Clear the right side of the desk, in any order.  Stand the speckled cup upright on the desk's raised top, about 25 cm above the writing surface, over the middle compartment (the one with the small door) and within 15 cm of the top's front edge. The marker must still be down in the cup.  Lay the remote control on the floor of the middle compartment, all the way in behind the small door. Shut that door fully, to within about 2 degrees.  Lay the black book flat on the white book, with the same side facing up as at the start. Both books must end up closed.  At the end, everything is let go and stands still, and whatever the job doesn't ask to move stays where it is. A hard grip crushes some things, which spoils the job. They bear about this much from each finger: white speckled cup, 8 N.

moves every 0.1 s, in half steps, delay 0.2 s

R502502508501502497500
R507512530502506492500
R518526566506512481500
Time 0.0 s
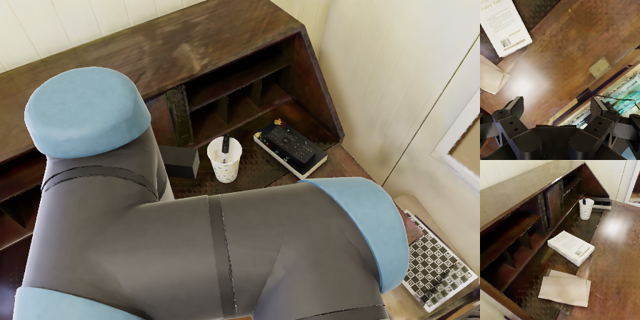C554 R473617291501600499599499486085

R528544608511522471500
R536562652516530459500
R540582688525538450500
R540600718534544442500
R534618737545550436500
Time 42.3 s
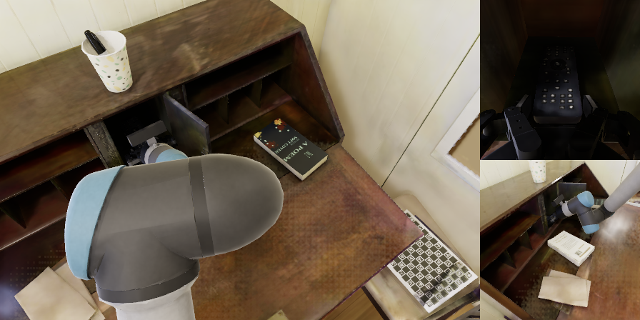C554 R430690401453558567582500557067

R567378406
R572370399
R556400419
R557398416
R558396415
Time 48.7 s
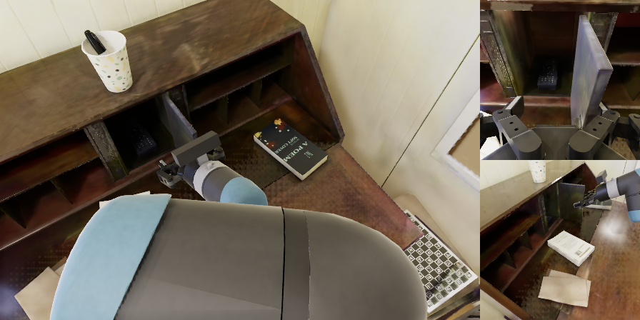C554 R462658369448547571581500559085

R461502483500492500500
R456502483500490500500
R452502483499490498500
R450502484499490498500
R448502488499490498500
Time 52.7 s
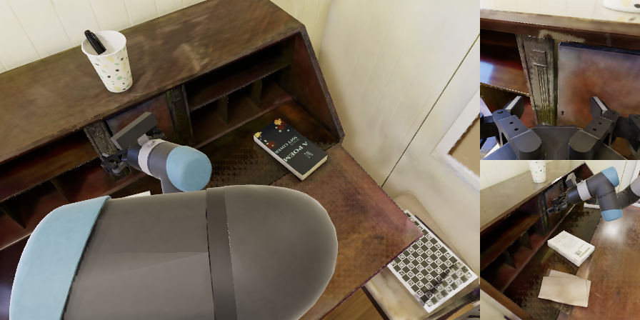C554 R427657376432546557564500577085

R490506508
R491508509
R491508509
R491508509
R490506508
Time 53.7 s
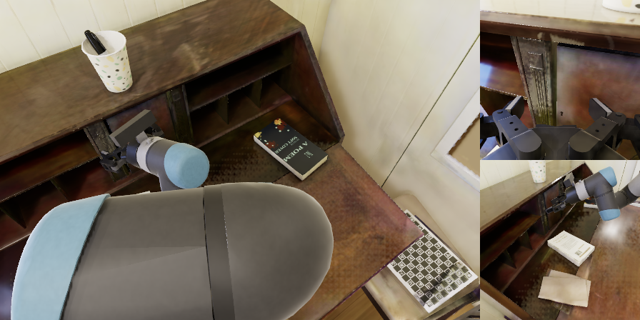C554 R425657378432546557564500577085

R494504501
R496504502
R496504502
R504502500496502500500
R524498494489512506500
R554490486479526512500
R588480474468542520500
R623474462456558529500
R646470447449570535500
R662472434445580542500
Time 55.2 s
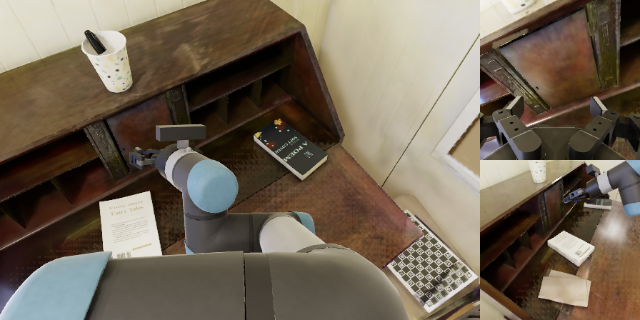C554 R450653369448553567585537537084

R561500457483536519500
R537500473491520512500
R521500484494510506500
R513500491497506504500
R508500493
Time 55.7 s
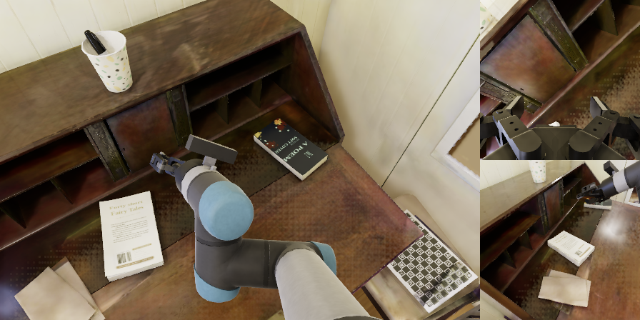C554 R465652360460557572584554504084

R507500496
R505500497
hold
hold
hold
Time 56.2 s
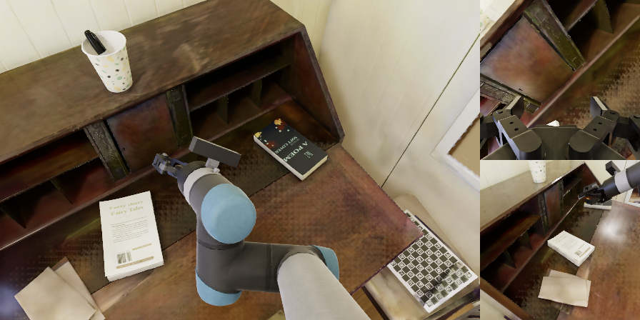C554 R466652359461557572583555501084

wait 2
R500502504498500501500
R506508519494504501500
R517516539484510504500
R529528566475520509500
R543540590466528512500
R557550612456538515500
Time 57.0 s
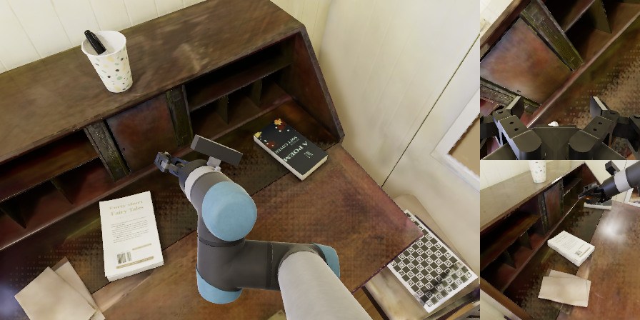C554 R467653360462559571583556499084

R569560629448546517500
R581566638442552518500
R589572641434560518500
R597574638432564517500
R603576633430568514500
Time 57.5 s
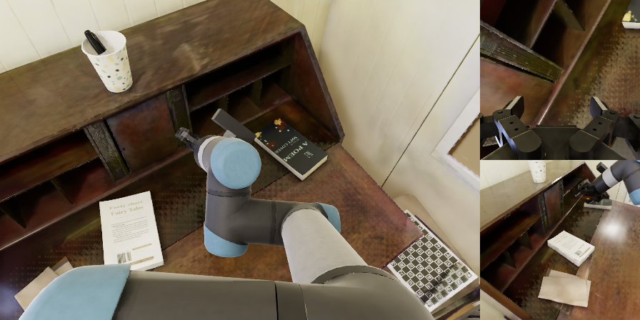C554 R476660377470572563575558469084

R607574624429572512500
R607570612430574509500
R606564597432574505500
R604556582435572502500
R600548566437570498500
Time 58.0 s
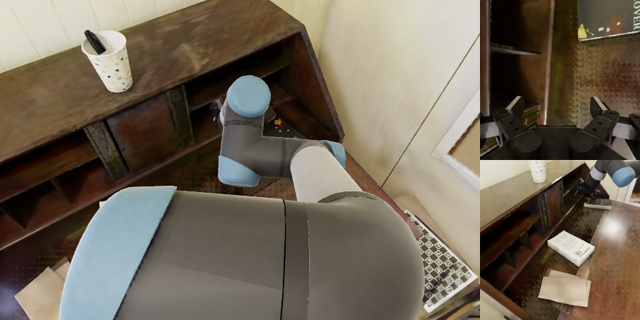C554 R491671396483589542552544427084

R594542551443564495500
R586534540448560492500
R577528528454552491500
R565522519461544492500
R552516512468536492500
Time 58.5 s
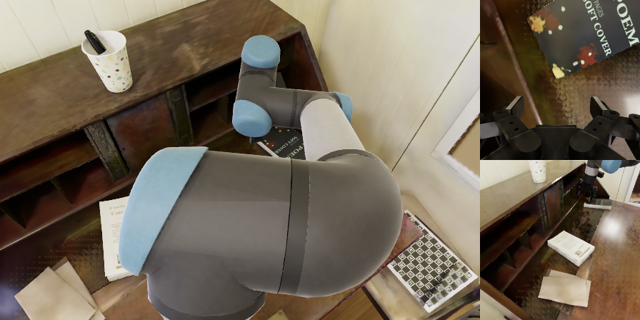C554 R506677406495599516522517404084

R538512507477526495500
R523508505485516497500
R514508504490510499500
R506506503495504498500
R503506501
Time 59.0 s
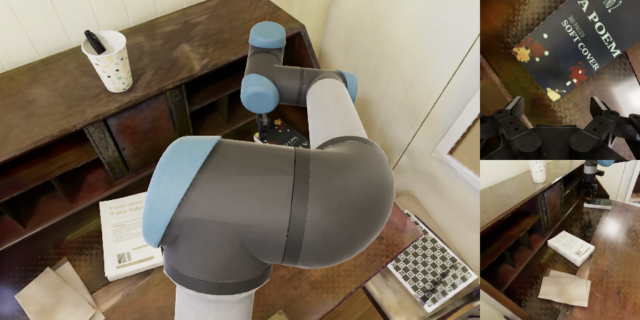C554 R513679408500600502505502400084

R501506502
R500506500
R498504501
hold
hold
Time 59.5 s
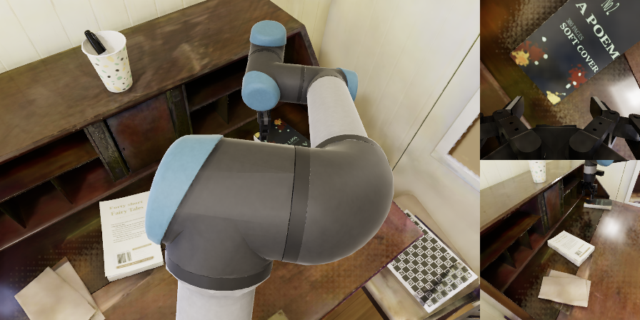C554 R514679408500600500504500400084

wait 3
R500510500
R500522500
R502534499
R501542497
R501548497
R502552495
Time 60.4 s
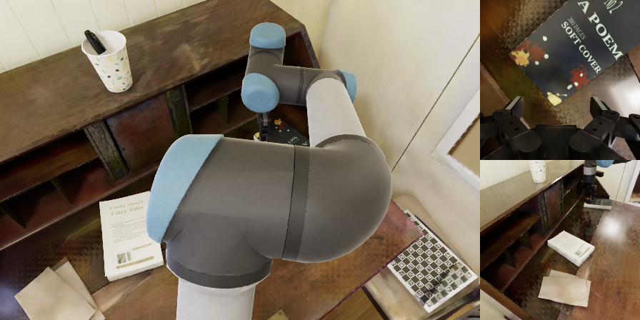C554 R514681409500600500504500400084

R502554495
R502552495
R504554495
R504554495
R504542495
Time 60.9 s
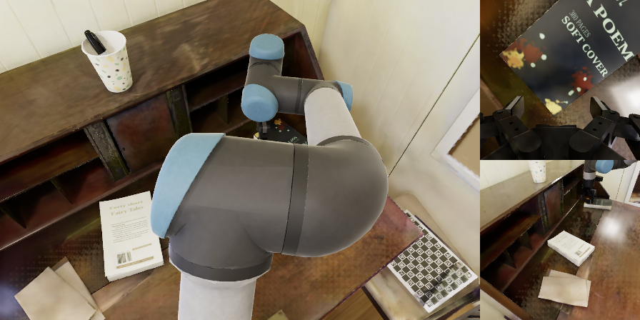C554 R514687408500600500504500400084

R509532495
R513524495
R523516492498506501500
R531512490498512501500
R538508486500518500500
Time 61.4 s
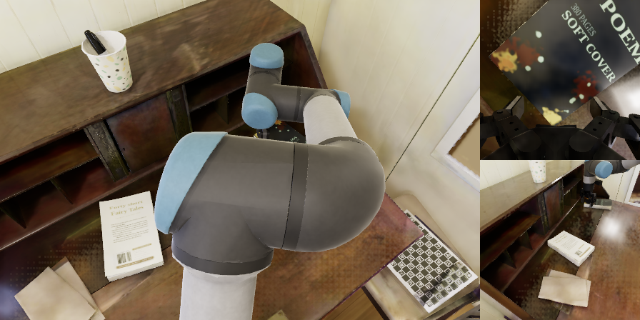C554 R514693408500600500504500400084

R543506483500524500500
R547504481500526500500
R548500480500528500500
R545498482500526500500
R545496482500526500500
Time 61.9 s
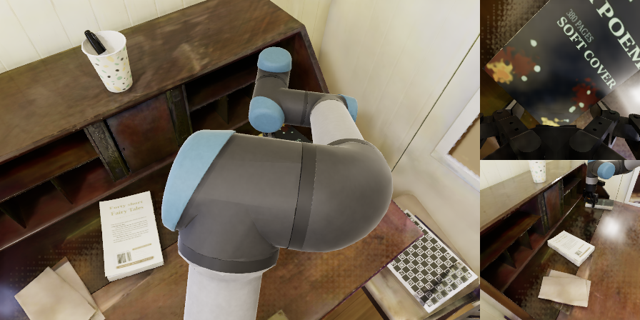C554 R519695407500600500495500400084

R547494481500526500500
R548494480500528500500
R549494477500528500500
R544494480502526499500
R546494479502526499500
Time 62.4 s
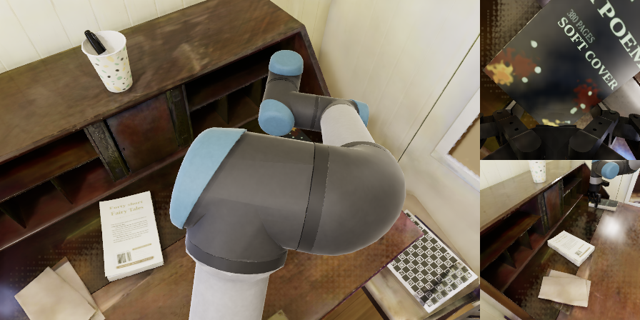C554 R525695404500600499482499402084

R545494478502528499500
R547494477502528499500
R548494476500528500500
R545494478500526500500
R546492475500526500500
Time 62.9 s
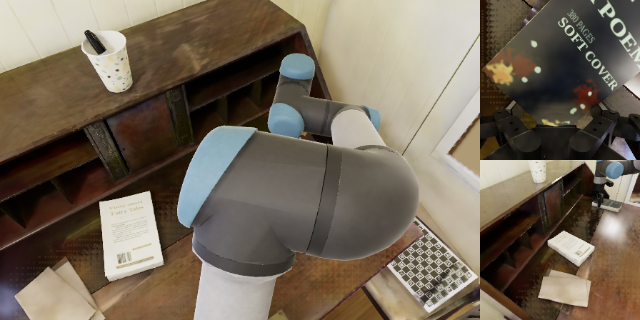C554 R531696402500600500470500405084

R546492475500528500500
R547494474500528500500
R547494474502528499500
R545494473502528499500
R545494473504526503500
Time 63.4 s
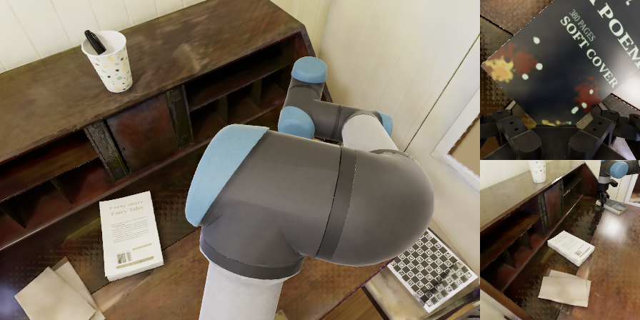C554 R538695398500600499456499410084

R545494473506526503500
R544494471508528507500
R544494471510528506500
R538494474508524507500
R538496474511524508500
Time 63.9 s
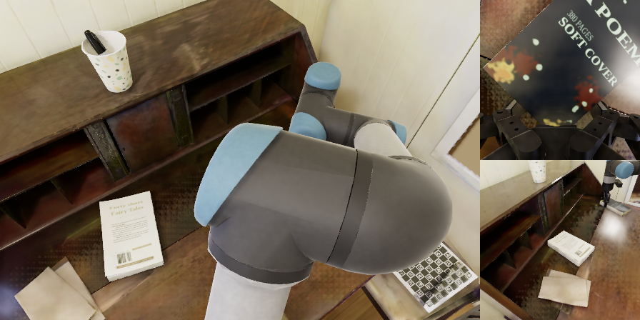C554 R543695395499600501445500416084

R540496473512524509500
R541498471512526509500
R541498471513526511500
R534498474509522509500
R534498474507522508500
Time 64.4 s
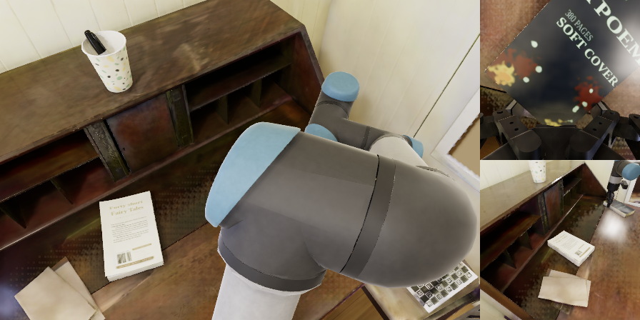C554 R549696391495600506435502424084

R535500472503522505500
R536500471502524504500
R539500467500524504500
R541500466499526503500
R533500473499520503500
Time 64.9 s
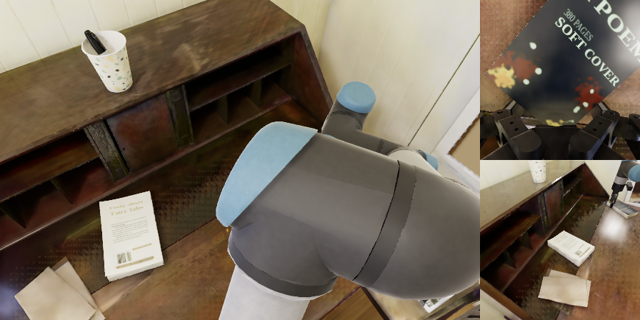C554 R554696387492599510426501432084

R532500471499520503500
R532500471501522502500
R535500467499522503500
R535500465499524503500
R537500464499526503500
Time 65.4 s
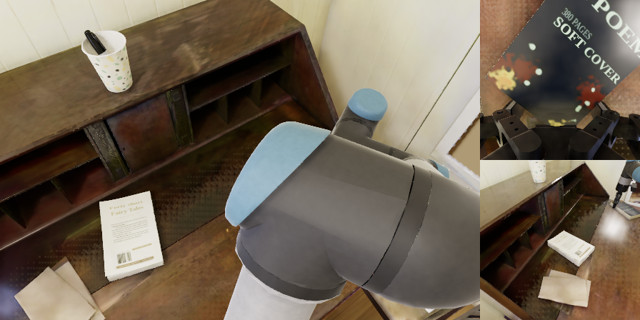C554 R559697383492599511419500441084

R533500468499522503500
R532500467498522501500
R532500467498522501500
R533500464498522501500
R534500463499524503500
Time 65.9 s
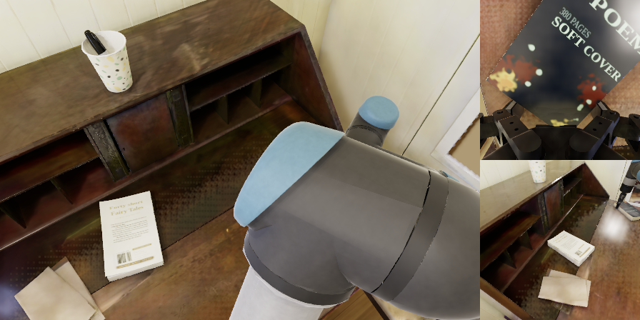C554 R564698378492599511413498451084

R535502460499524503500
R531500465501520502500
R531500465499520503500
R530500463499520503500
R532502462499522503500
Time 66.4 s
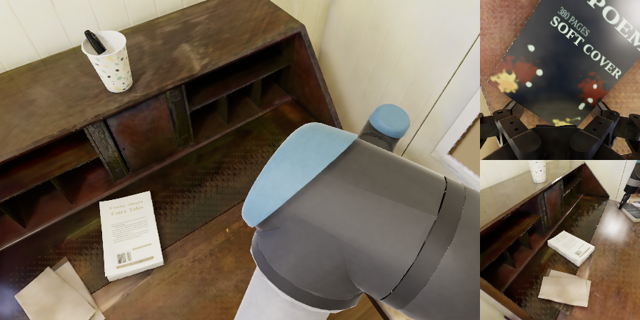C554 R569699373492599511407497462084

R531502460498524501500
R532502459498524501500
R529502461498522501500
R529502461498522501500
R528502460499522503500
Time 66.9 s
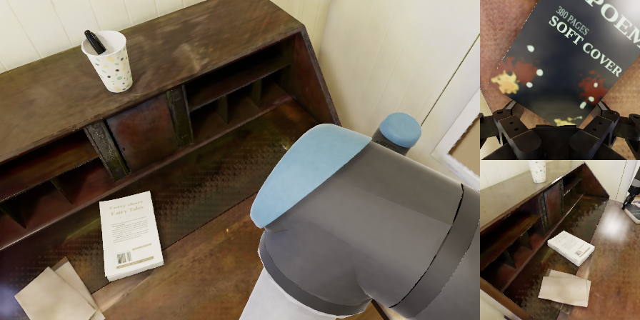C554 R573700368492599511404495473084

R530502459499522503500
R529502457499522503500
R529500457499522503500
R528500460499522503500
R527500458498522501500
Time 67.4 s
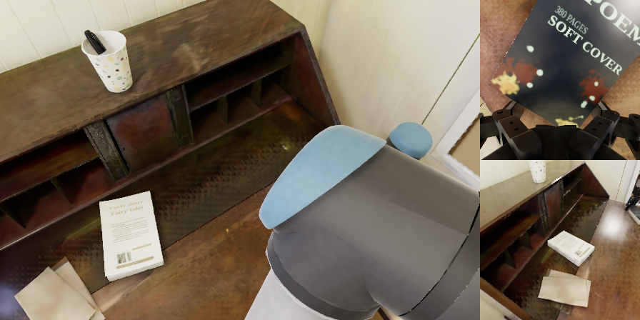C554 R577701362492599511402494483084

R527502458498522501500
R526502456498522501500
R525502454499522503500
R525502454499522503500
R525502454501522502500
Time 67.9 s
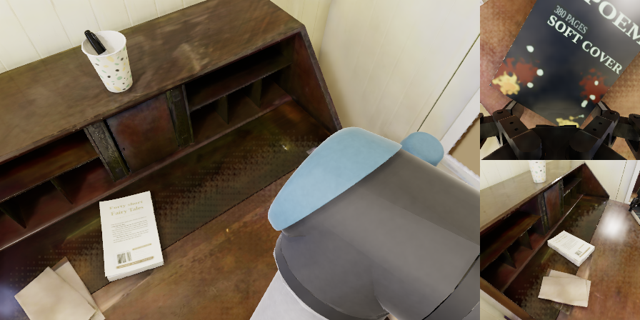C554 R580702357492599511401493493084

R522502453500518500500
R520502453500512500500
R516502450500508500500
R513502449
R513502449
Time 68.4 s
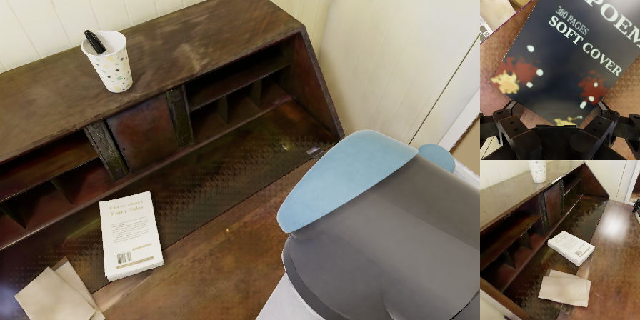C554 R584703351492599511400492503084

R513502449
R512500455
R509500458
R508500464
R508500468
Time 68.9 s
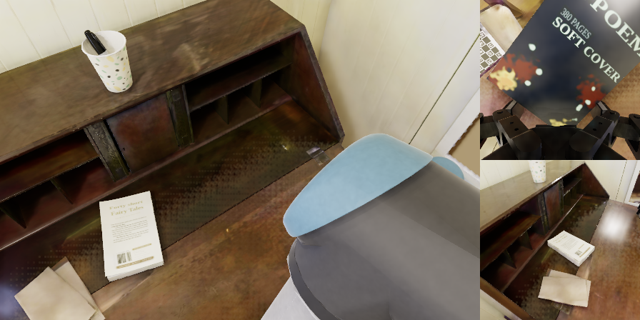C554 R586704343492599511400491505084

R507500471
R507498471
R507498471
R507498471
R506496478
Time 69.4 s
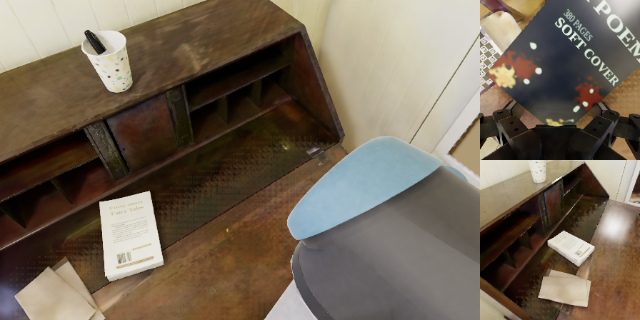C554 R587704339492599511400491505084

R504494486
R504486495
R503480501
R502456508
R503432514
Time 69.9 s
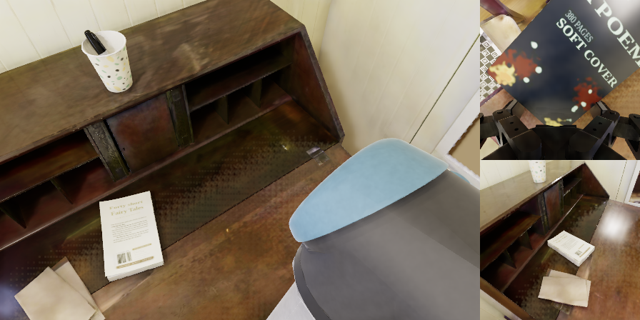C554 R587704336492599511400491505084

R503408514502502499485
R504392511502502499485
R502412508502502499485
R502436504
R501460502500502500493
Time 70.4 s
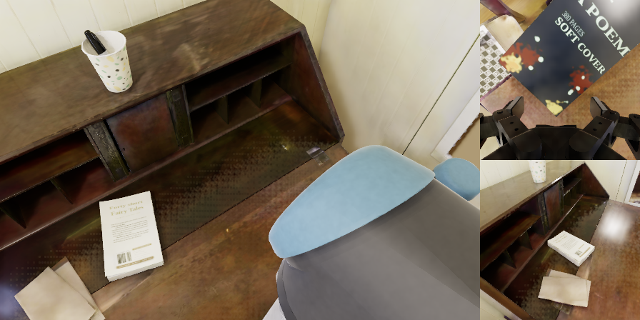C554 R587695338492599511401491506081

R501476502
R501486502
R501490502
R501492502
R501494502
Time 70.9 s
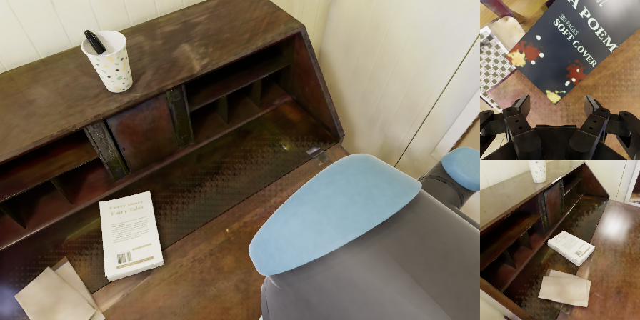C554 R587689338492599511401491506070

R500498500
hold
hold
hold
hold
